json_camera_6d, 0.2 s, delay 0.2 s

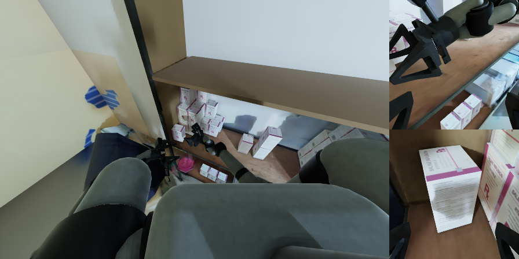R -38 40 750, -75 -19 63, 61 -57 55, 82. L -106 121 625, 94 -10 32, 30 69 -66, 90. Base. Camera 657, 0 -69 -72
{"right": {"position": [-0.038, 0.040, 0.750], "rotation": [-0.253, -0.797, -0.549, 0.607, -0.572, 0.551], "gripper": 0.082}, "left": {"position": [-0.106, 0.121, 0.625], "rotation": [0.150, -0.715, -0.683, 0.297, 0.691, -0.659], "gripper": 0.090}, "base": [0.000, 0.000, 0.000]}

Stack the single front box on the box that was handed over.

{"right": {"position": [-0.079, 0.032, 0.769], "rotation": [-0.248, -0.799, -0.547, 0.598, -0.571, 0.562], "gripper": 0.089}, "left": {"position": [-0.106, 0.121, 0.625], "rotation": [0.150, -0.715, -0.683, 0.297, 0.691, -0.658], "gripper": 0.090}, "base": [0.000, 0.000, 0.001]}
